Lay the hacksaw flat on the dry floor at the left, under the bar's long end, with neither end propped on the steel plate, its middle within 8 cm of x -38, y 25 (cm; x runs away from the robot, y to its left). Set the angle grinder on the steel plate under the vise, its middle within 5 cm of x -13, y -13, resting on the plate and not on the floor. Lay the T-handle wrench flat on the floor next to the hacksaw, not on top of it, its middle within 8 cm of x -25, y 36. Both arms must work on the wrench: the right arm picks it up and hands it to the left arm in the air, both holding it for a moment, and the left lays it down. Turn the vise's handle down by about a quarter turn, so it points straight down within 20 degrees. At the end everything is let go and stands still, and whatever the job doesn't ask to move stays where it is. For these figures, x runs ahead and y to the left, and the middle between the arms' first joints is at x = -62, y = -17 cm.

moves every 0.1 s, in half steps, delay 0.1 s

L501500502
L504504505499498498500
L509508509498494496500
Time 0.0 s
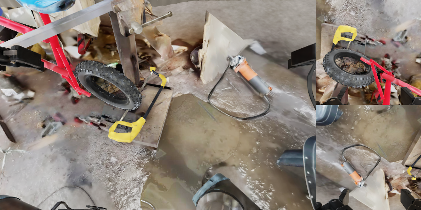C561 R590585322501588547400501500088 L423588323502589545400501501087

L516512514496490495500
L524518522494484492500
L532524529493480490500
L537528535492474488500
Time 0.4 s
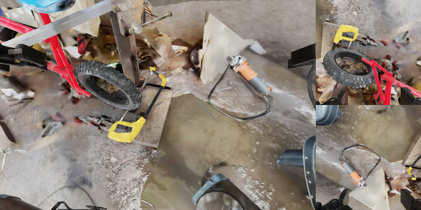C561 R590585322501588547400501500088 L425590325502590543400504496087

L544534541490470485500
L551540546488466484500
L559546549488460484500
L566552553485456483500
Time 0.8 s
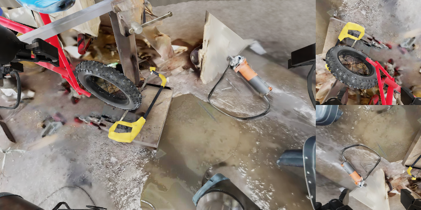C561 R590585322501588547400501500088 L430595329502592540402509483087

L573558553485452483500
L578564555485450483500
L583570555485446483500
L589576555483444484500
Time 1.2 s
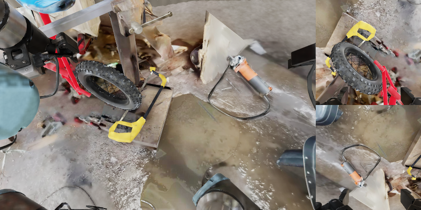C561 R590585322501588547400501500088 L439602336501594534408514463087

L593582553483440484500
L598588550482438486500
L601592547483436488500
L605598542483434488500
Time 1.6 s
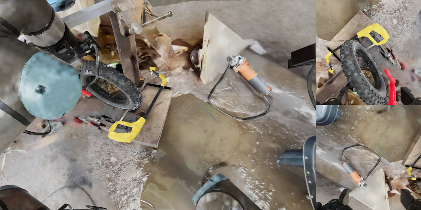C561 R590585322501588547400501500088 L450612342499596527422516440087

L606602540484432490500
L608606534485430492500
L610610529486428494500
L609612523488428497500
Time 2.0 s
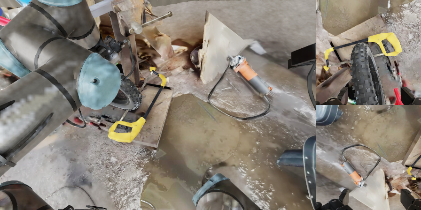C561 R590585322501588547400501500088 L462624346497598520442514419087

L609614518488428499500
L606616513489428501500
L604618507490430503500
L601618502493430504500
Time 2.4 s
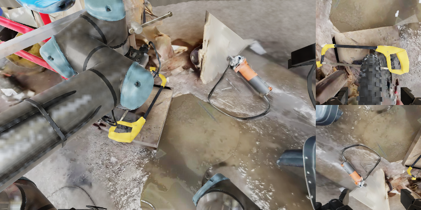C561 R590585322501588547400501500088 L475638348492599513469510405087

L597618497494432505500
L592616493495434507500
L588614488497436508500
L582612487497438508500
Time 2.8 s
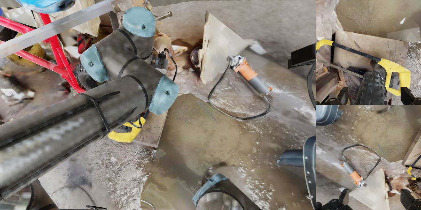C561 R590585322501588547400501500088 L486652348487599507497506400087

L576608483500442509500
L571604481500444509500
L566598479501448511500
L560592477503452510500
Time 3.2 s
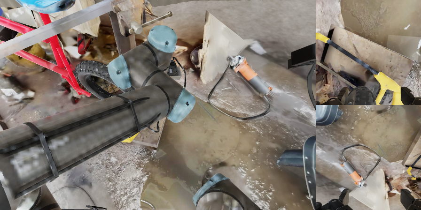C561 R590585322501588547400501500088 L495665346482598503521506402087

L554584478503456510500
L548578479504460509500
L541570480504464509500
L536560482504468507500
